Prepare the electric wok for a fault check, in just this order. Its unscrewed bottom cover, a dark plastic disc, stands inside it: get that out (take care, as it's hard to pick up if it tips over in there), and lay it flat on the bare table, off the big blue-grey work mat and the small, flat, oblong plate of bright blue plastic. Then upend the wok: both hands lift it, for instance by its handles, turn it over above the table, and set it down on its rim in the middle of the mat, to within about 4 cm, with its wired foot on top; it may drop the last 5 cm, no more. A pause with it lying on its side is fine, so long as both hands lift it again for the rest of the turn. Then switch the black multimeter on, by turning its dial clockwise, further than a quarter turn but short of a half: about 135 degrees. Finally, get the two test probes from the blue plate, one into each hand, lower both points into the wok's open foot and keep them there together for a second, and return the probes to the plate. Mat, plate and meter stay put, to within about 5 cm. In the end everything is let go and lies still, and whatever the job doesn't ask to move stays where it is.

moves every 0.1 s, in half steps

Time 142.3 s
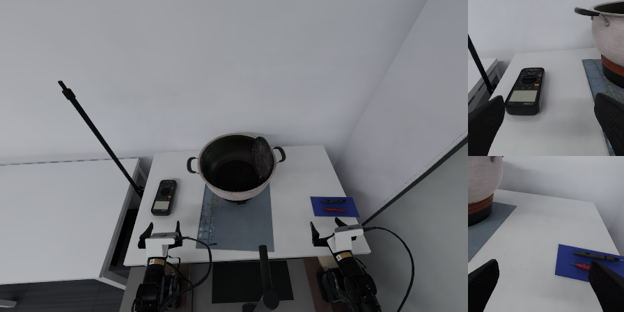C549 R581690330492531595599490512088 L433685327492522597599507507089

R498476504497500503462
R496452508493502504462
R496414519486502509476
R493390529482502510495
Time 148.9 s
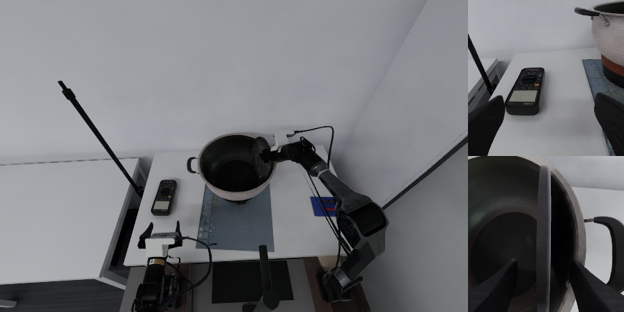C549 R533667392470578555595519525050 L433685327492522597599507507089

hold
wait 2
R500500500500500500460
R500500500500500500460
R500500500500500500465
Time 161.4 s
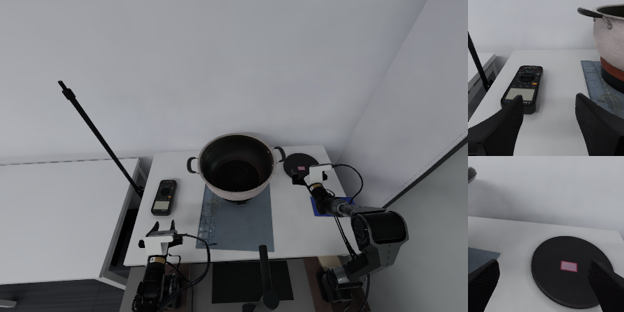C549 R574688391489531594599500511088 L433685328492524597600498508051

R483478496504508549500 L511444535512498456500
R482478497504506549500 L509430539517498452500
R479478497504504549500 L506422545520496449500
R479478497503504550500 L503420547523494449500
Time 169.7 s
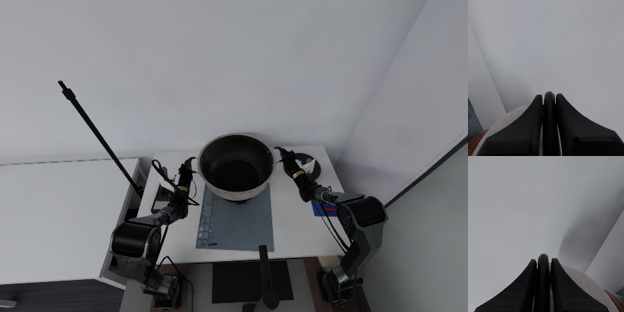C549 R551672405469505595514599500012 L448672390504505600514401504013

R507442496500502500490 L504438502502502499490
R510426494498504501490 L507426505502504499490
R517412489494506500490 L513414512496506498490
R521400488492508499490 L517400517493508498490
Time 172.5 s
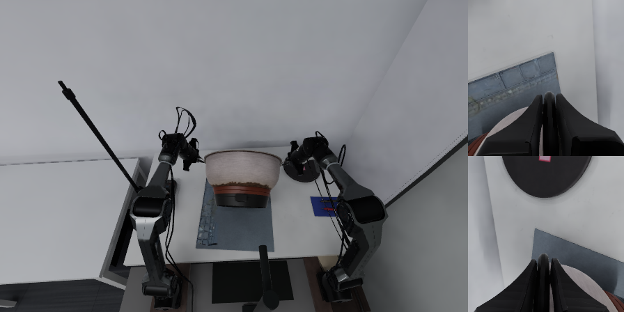C549 R559681394485590540510541410012 L455681400518591537522459589012

R504500481 L508498478495498494490
R504502486493502501490 L507500484495498494490
R503506495490502501490 L507504489492498494490
R503508497490502501490 L506506492490498495490
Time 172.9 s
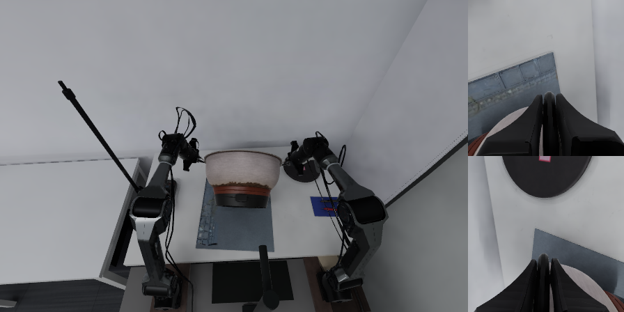C549 R559681394485591540510541409012 L455681400518591537521459589012

R504510499487502500490 L506508495488498495490
R504512502487502500490 L506510498488498495490
R504510499490502501490 L505508493490498495490
R503508495493502501490 L507504489493498495490
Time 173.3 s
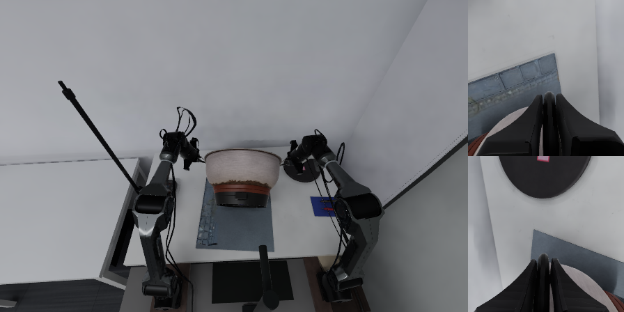C549 R559682395485592537510539408012 L455682402518592535521462590012

R505506493493502501490 L505502488493498495490
R505506493493502501490 L505502488493498495490
R505506493493502501490 L505500488493498495490
R504504492494502500490 L505500488493498495490
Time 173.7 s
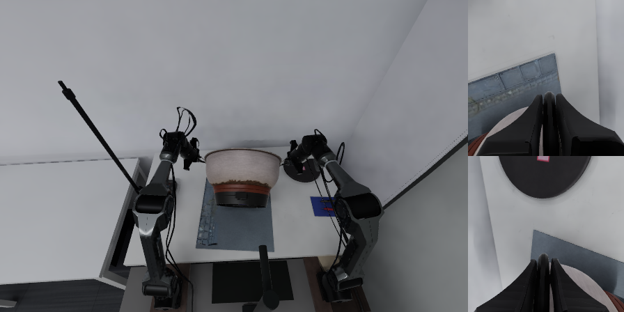C549 R559682396485592537510538408012 L455682402518592535521462590012

R504504492 L505500488493498495490
R504504492 L505500488495498497490
R504504492 L505500488495498497490
R504504492 L504500489496498495490
R504504492 L505500490496498495490
R504504492 L505500490
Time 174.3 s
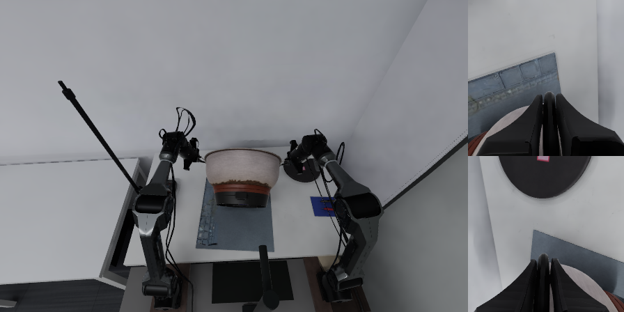C549 R559682396485592537510538408012 L455682402519592534520462590012

R502504493 L505500490
R502502493 L502502490
R502504493 L501500492
R503504495 L500500494
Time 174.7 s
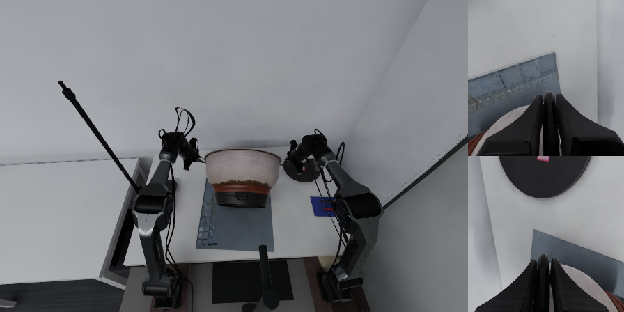C549 R559682396485592537510538408012 L455682402519592535519462591012

R502502496 L502500496
R502502496 L502500496
R502502496 L502500496
R502502496
R502502496
R502502496
R502502496
R502502496
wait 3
R502502499 L500500497498502501531
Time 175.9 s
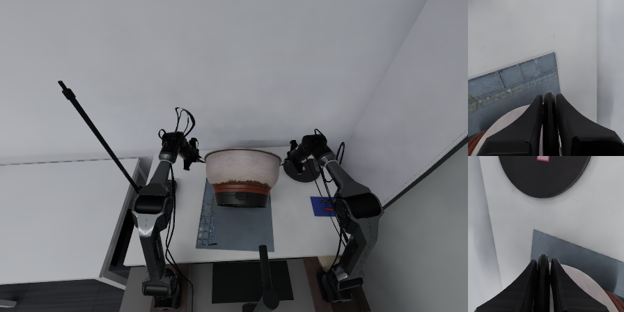C549 R559682395485592536509538408012 L455682401519592534518462591016

R500500500 L500500497498502501531
L496488495505506506522
R497498505503494497490 L491478502517512511500
R497500505503494497490 L486464499527518519500
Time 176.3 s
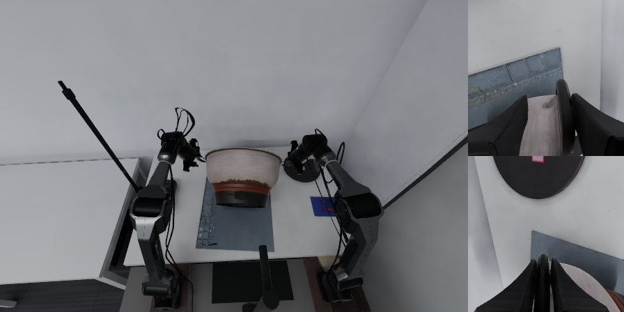C549 R559682395485592535506537407012 L456679397519592534520462590042

R497500505503492497490 L482452494535524526500
R497500505503492497490 L478450492539526530500
R498500504503494497490 L475452495538528533500
R498502504503494497490 L474464503540526535500
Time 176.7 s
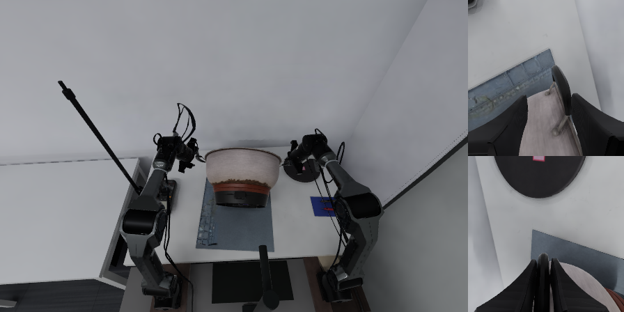C549 R559682395485592536506537407012 L454670392514588546536452580043

R500502503503494497490 L475474513542526535500
R500502503503494497490 L478484524545526535500
L479490531547526534500
L480496532548524535500
